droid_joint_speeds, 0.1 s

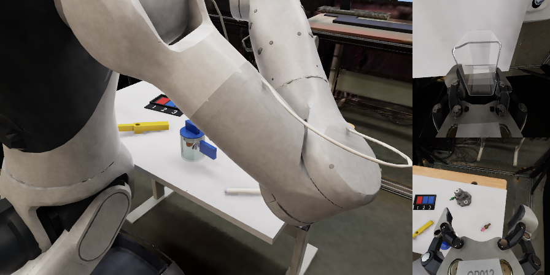R joints -76 -36 79 -136 -46 32 73, 454 -234 268, 81 14 -57, 17 -98 0, 126. L joints 79 -12 -51 -124 45 -52 -63, 261 339 79, 0 0 -100, -100 9 0, 66. Camera -253 -539 490, 67 52 -53, 61 -79 0

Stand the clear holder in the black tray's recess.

[0.00, 0.00, 0.00, 0.00, 0.00, 0.00, 0.00, 0.00, -0.42, -0.05, -0.05, -0.16, -1.06, 0.02, -0.90, 0.81]
